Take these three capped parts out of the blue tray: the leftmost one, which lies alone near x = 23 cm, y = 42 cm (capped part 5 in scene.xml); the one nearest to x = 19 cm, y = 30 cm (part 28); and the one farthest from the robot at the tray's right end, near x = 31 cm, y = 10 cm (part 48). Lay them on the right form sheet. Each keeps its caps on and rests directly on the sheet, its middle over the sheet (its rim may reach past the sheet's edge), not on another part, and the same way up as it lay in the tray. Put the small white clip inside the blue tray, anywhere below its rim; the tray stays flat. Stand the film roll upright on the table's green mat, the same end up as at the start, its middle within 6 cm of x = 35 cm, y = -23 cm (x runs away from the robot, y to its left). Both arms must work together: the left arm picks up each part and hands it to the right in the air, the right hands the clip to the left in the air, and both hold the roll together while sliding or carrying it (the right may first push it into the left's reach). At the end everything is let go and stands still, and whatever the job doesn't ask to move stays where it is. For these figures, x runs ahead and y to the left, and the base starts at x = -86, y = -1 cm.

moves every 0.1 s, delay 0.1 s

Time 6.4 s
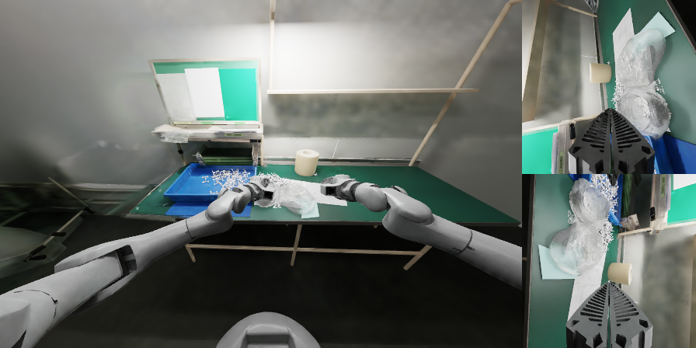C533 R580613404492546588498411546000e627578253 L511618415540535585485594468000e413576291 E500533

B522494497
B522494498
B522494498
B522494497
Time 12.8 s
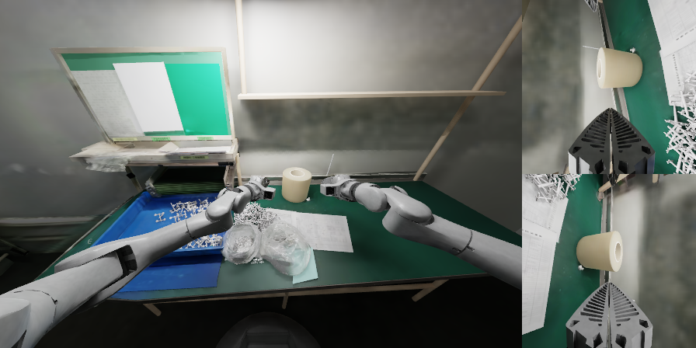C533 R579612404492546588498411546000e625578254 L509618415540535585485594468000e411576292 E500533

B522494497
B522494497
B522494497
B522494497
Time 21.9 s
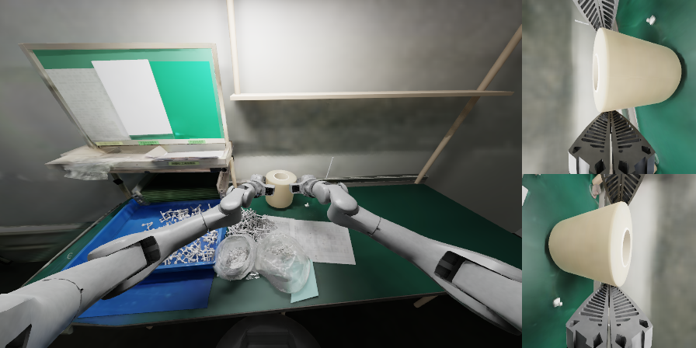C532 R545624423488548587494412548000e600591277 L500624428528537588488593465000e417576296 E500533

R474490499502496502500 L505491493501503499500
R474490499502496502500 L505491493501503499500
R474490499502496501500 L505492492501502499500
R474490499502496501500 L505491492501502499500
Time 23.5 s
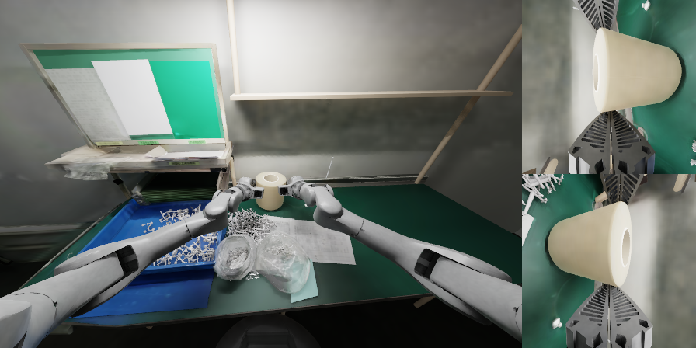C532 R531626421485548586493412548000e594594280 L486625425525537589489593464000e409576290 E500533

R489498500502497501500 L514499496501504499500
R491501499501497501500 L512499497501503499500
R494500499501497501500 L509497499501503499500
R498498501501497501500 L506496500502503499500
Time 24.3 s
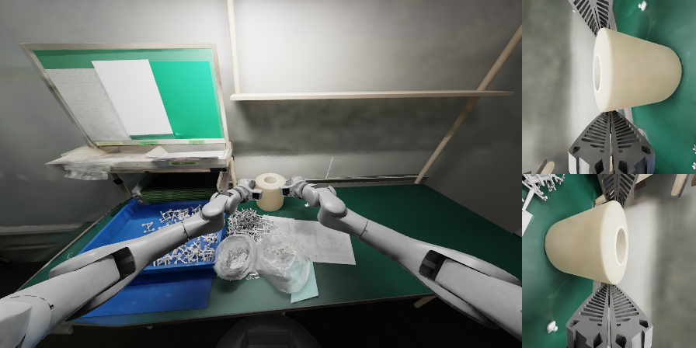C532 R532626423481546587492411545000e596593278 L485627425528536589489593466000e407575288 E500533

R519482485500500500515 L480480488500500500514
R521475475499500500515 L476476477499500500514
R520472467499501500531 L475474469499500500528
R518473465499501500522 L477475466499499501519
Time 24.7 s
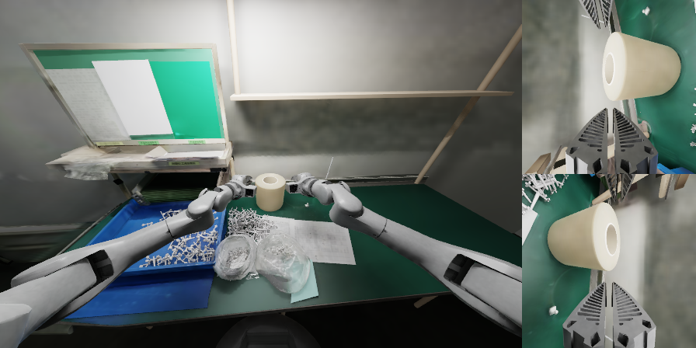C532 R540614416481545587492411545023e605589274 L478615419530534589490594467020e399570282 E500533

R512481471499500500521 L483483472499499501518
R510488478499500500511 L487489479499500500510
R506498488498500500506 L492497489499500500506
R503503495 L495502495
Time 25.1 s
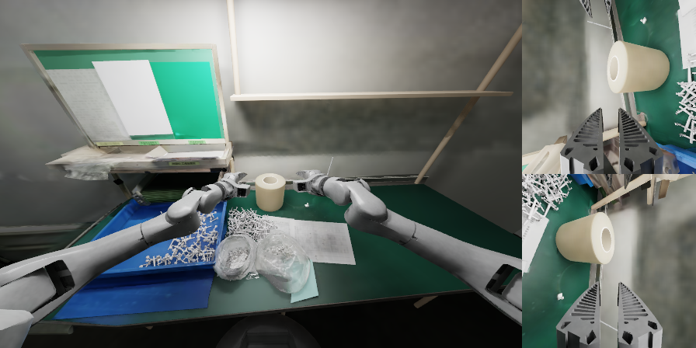C532 R543607408481545587492411545043e611586270 L474609411529535589489594467037e392566277 E500533

R501504498 L498502499
R501502499 L498501499
R501502499 L498501499
R501502499 L498501500
R501502499 L499501500
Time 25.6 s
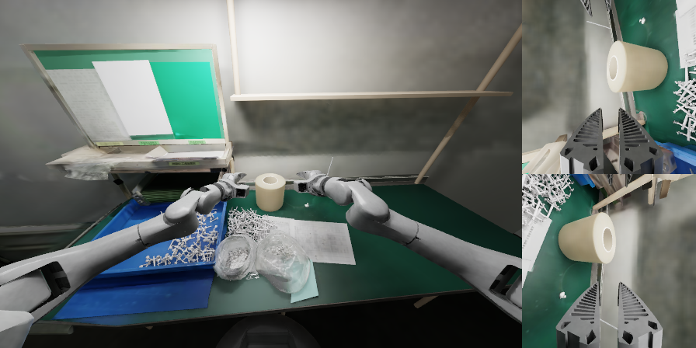C532 R543608408481546587492411545043e612586270 L473609410529535589489594467037e391565276 E500533

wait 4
L500495492498501499500
L500490485496503497500
L499479472494505495500
L500475461491508494500
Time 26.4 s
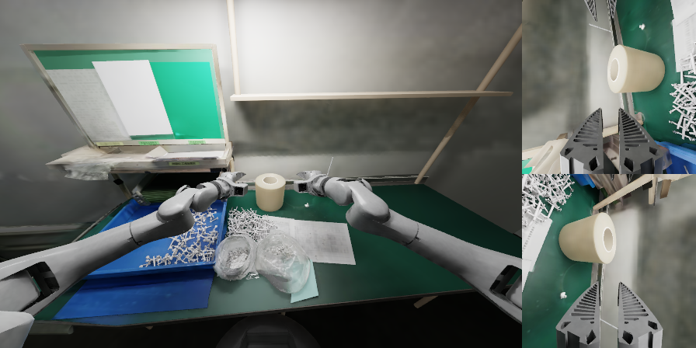C532 R543608407481546586492411546043e612586270 L473606407532537587492593463037e388561273 E500533

L498471454490509493500
L496471452490510493500
L491472453490510493500
L486473454489510493500e493457450
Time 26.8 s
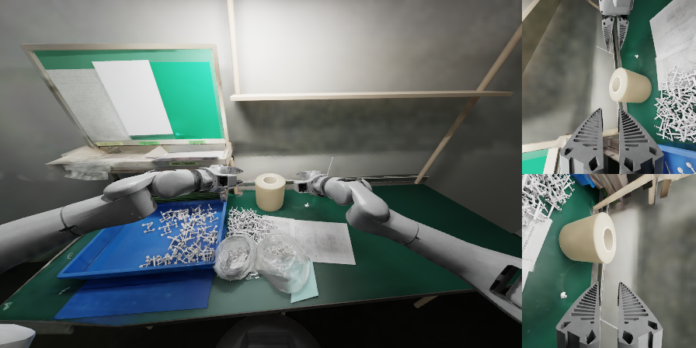C532 R543608407481546586492411546043e612586270 L473591391547542577499588453037e380543259 E500533

L482481452486510493500
L478482445482511490500e495545454
L471474444482511488500e496551459
L469470452485509487500e499540471
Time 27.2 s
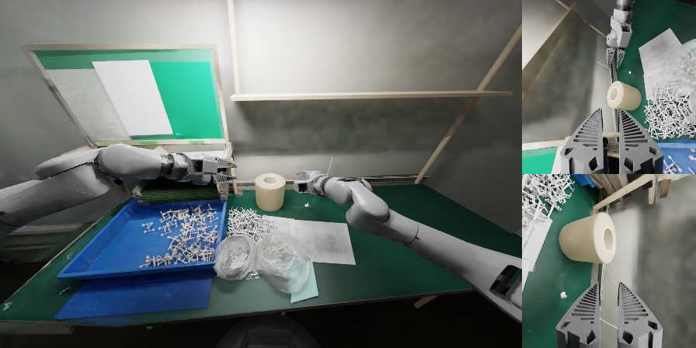C532 R544608407481546586492411546043e612586270 L468578375560548564499581441037e378539246 E500533

L481478471491506491500
L489482483495504495500
L494489493498502498500
L497495499
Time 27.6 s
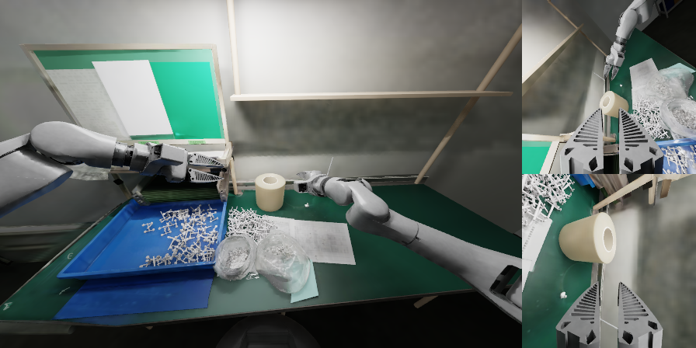C532 R544608407481546586492411546043e612586270 L461570363570548552503572431037e378547239 E500533

hold
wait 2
R499501502500501503500e496504499
R497506506499505511500e487514498
R497514511496509522500e473526494
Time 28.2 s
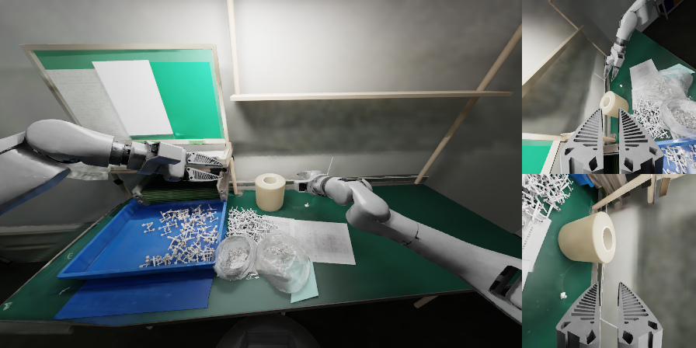C532 R544608408481546587496411546043e610587269 L461570363571548552503572431037e378547239 E500533

R503527513493514531500e461535489
R513546509491520537500e453538481
R523566500488524540500e448537475
R534580488485526539500e447532471
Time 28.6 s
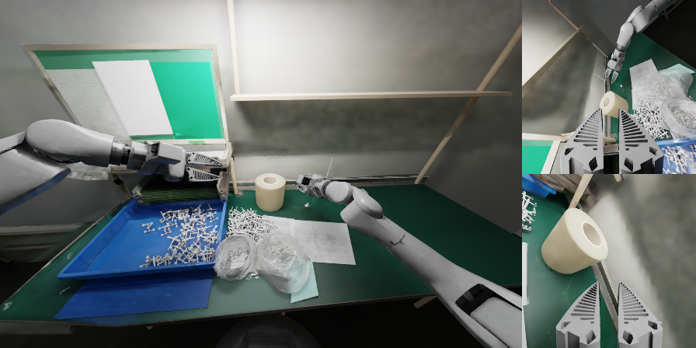C532 R549618414481546587544425549043e596599264 L461570363571548552502572431037e378547239 E500533

R535588477484526534500e452525470
R527581471486522527500e461517474
R515555476491514517500e475510482
R505525488496506507500e488504491
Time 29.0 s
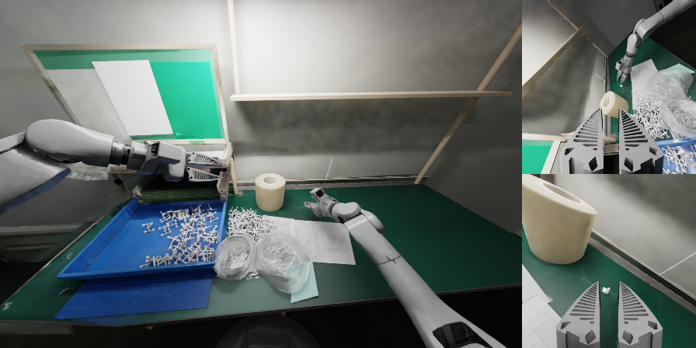C532 R564647408487555582584461539043e581607255 L461570363571548552502572431037e378547239 E500533

R499507497
hold
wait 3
R501500502500502502500
R501502503499503504500
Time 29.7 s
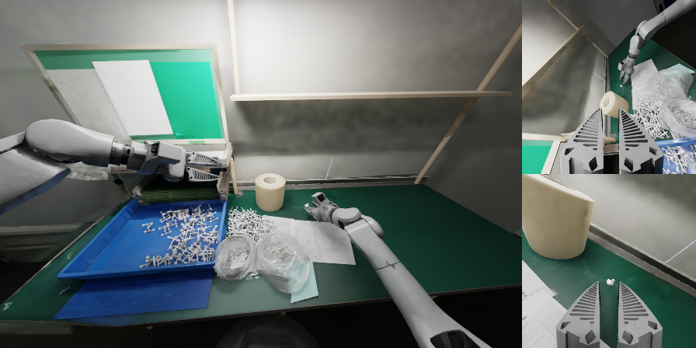C532 R565651406488557581586466537043e578608253 L461570363571548552503572431037e378547239 E500533

R500504505498506509500
R500504509497509512500
R499505511497510514500
R498504511497510515500
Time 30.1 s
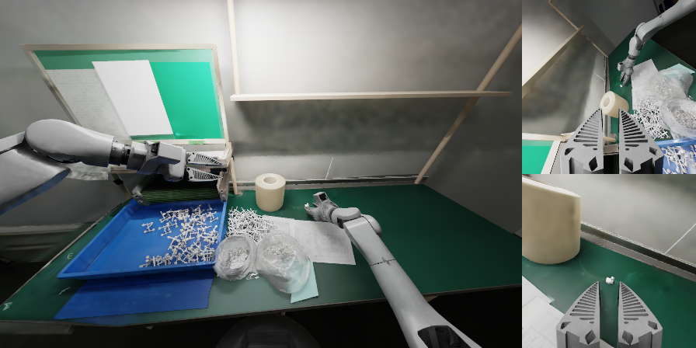C532 R566654407489559580593478529043e572609256 L461570363571548552503572431037e378547239 E500533

R497504510497509514500
R497504510497509513500
R497504511498507509500
R496505511499504506500
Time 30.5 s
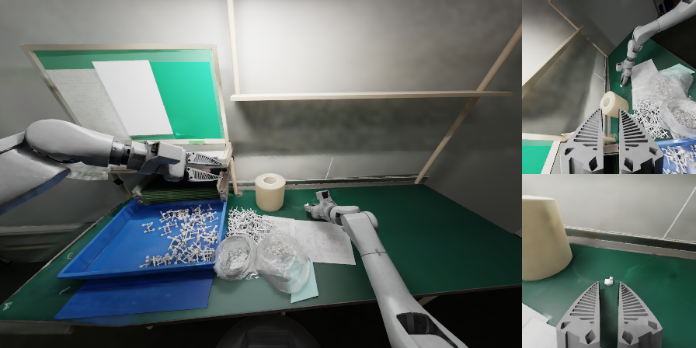C532 R566657411489561579598496517043e565608261 L461570363571548552503572431037e378547239 E500533

R496506511500502504500
R498505512
R498501508501500501495
R500500500500500500500 B500500500
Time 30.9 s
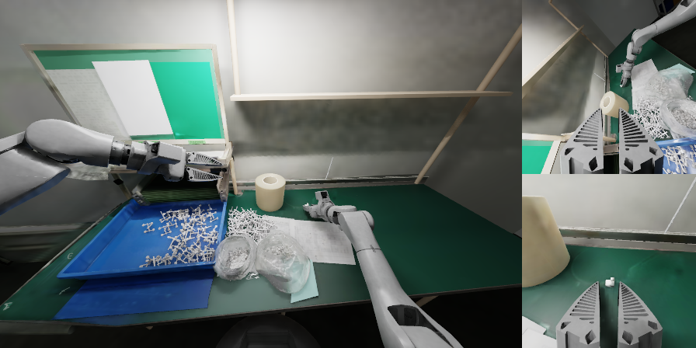C532 R566660413488561578599500515042e562607264 L461570363571548552503572431037e378547239 E500533

R500500500500500500504
R500499499500500500506
hold
hold
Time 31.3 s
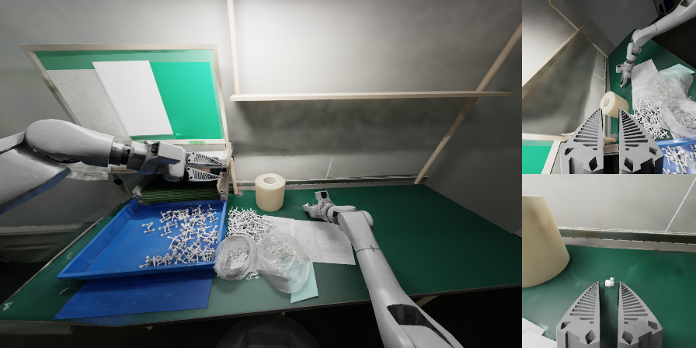C532 R565660413488561578599500515043e562607265 L461570363571548552503572431037e378547239 E500533

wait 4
R500499502
R500499504
R500499506
R500497507
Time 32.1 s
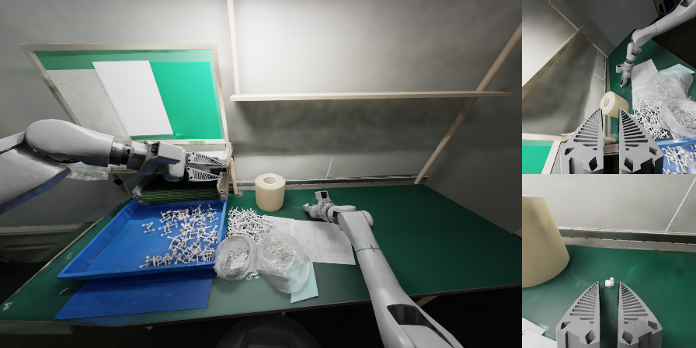C532 R566660413488561578599501514043e562607265 L461570363571548552503572431037e378547239 E500533

R500497506500500500495
R499497504500500500495
R499498502500500500492
R499499502500500500492
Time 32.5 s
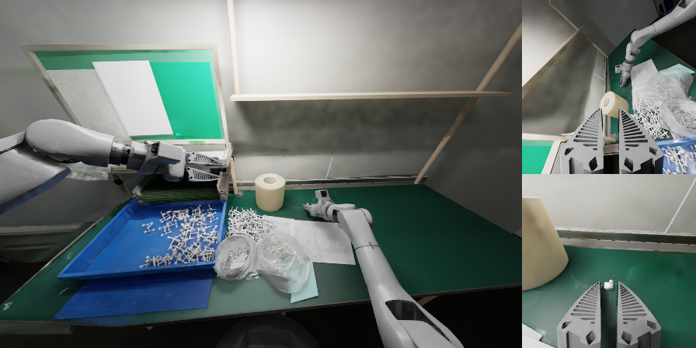C532 R566660414488561578599501514035e562607266 L461570363571548552503572431037e378547239 E500533

R499499502501500500492
R499498502501500500492
R499499501500500500492
R500500500500500500492
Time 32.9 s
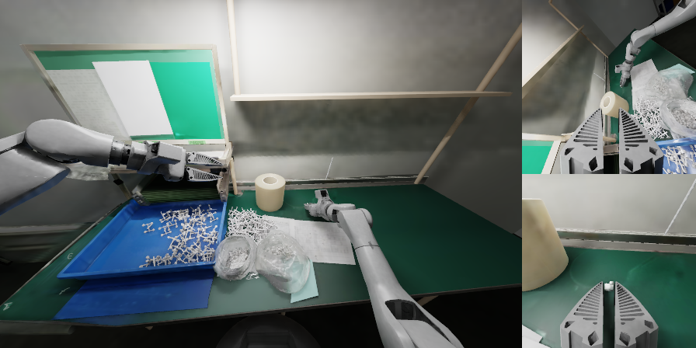C532 R566659415488561578599501514022e562607266 L461570363571548552503572431037e378547239 E500533

R500500500500500500492
R500500501500500500492
R500500500500500500495
R500499500500500500495
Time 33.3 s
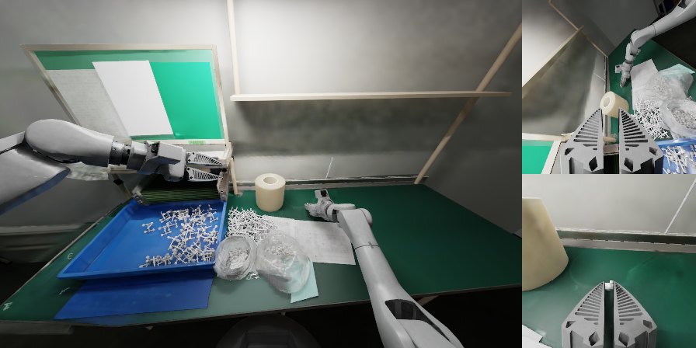C532 R566659415488561578599501514018e562607266 L461570363571548552503572431037e378547239 E500533

R496492499501497499506
R493484497502495497500
R486472492504491495500
R480464487505488494500
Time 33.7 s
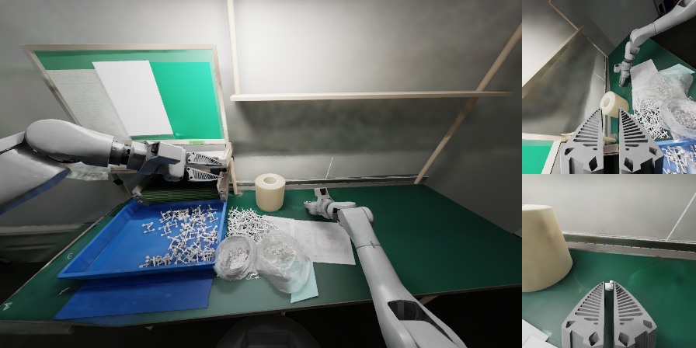C532 R563654415486559579598498519018e564607265 L461570363571548552503572431037e378547239 E500533

R473463483505486493500
R468465480505485492500
R464467478506485492500
R463468478506486492500
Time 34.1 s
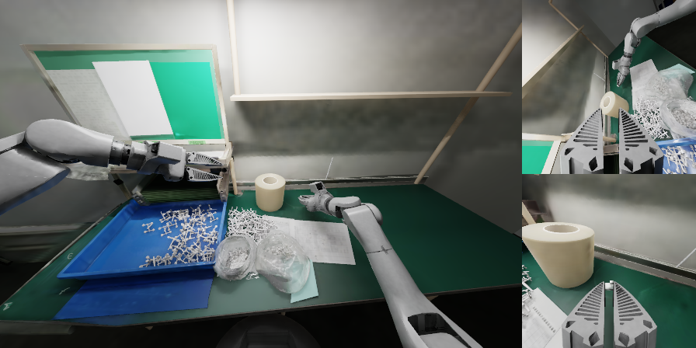C532 R549636408474553580591485539018e572608259 L461570363571548552503572431037e378547239 E500533

R462470478506485492500
R462469478506485492500
R463468478506485492500
R461468478506485492500
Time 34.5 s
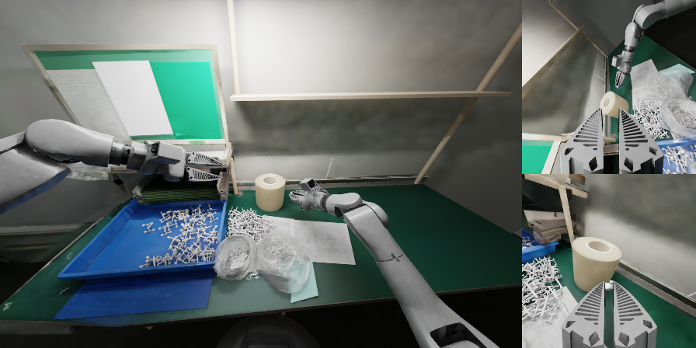C532 R534625400464550579581474553018e579608256 L461570363571548552503572431037e378547239 E500533

R463468480506486492500
R462465481507486492500
R462464481507485492500
R462464481507485492500
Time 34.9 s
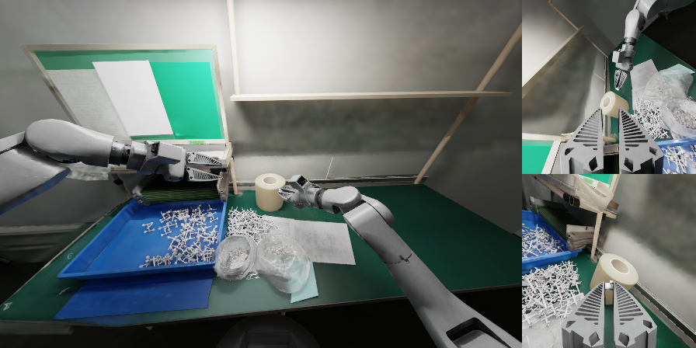C532 R518613391453547574565462566018e586605259 L461570363571548552503572431037e378547239 E500533

R464463482507486492500
R463463482507486492500
R463462483507486492500
R463462483507486492500
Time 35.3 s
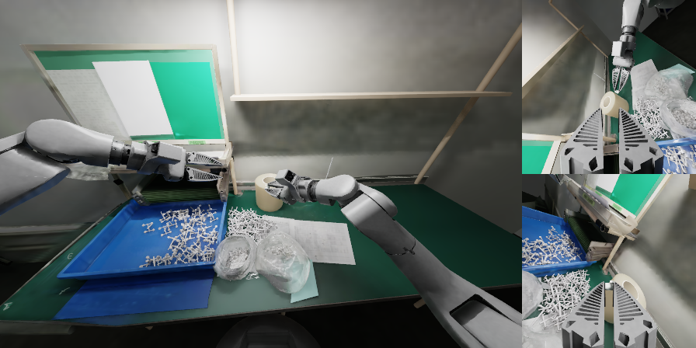C532 R501600382443547567546450573018e592600268 L461570363571548552503572431037e378547239 E500533

R464461484508486492500
R464460484508486492500
R463460484508485492500
R463459485508486493500
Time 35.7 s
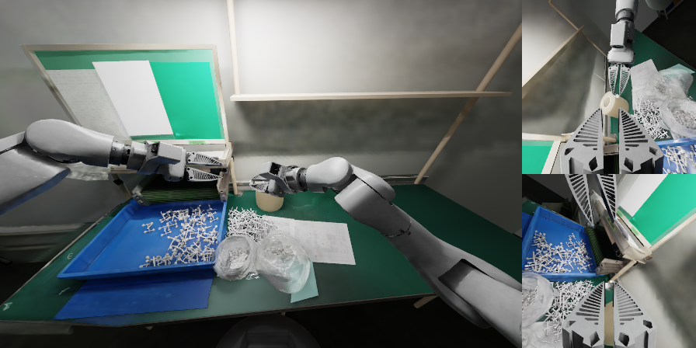C532 R485587373434548559524440576018e593592282 L461570363571548552503572431037e378547239 E500533

R465460485508487493500
R465462485507487494500
R474468490506490496500
R480477493504492497500
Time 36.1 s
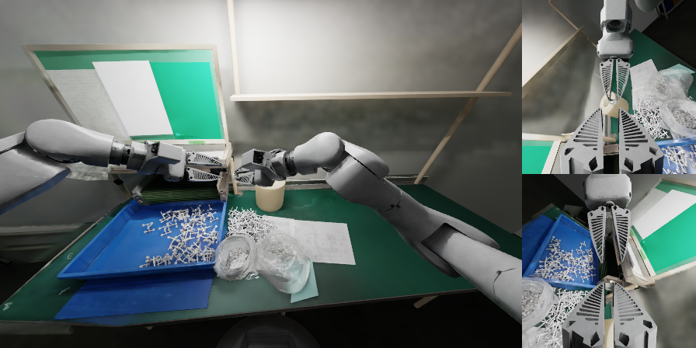C532 R472574366429548551505432573018e591582296 L461570363571548552503572431037e378547239 E500533

R489490495502496498500
R496496498
hold
hold
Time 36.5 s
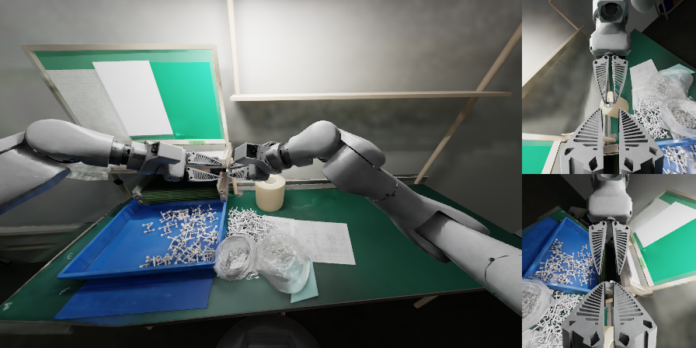C532 R468570364427549548500430571018e589578301 L461570363571548552503572431037e378547239 E500533

hold
L509504505e500497505
L522513514e500488515
L523514517e500483517
L511505510e500489509
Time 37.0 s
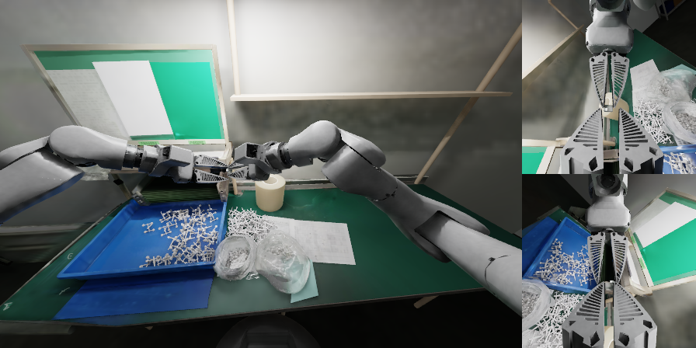C532 R468570365427549549500429571018e589578301 L466574366571547552503572430037e378546242 E500533

L502499504
hold
hold
hold
